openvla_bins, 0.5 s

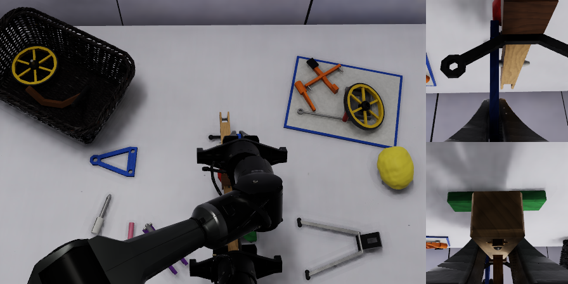R 33 170 885, -4 -37 93, -100 4 -2, 18. L 44 -5 905, -4 -38 92, -100 1 -4, 5. Camera 931, 0 -40 -92

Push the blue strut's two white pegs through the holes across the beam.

126 129 128 128 124 126 0 126 128 128 127 129 128 0
